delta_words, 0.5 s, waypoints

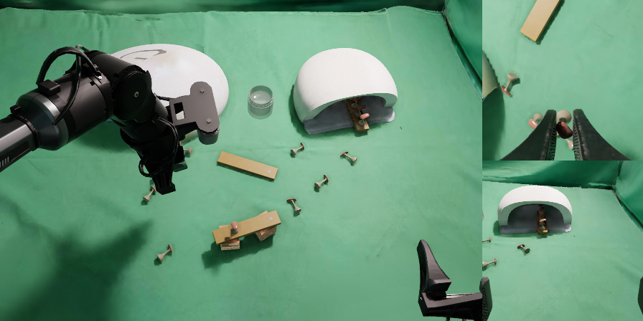R 281 529 180, -5 29 96, 100 -5 6, 100. L -97 567 331, 23 96 15, 22 10 -97, 11. Camera 681, 0 86 50, 100 0 0

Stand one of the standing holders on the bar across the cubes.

R right 0 L right 83 down 3 near 64 tipnear 3 cw 3 tipleft 1 close 4
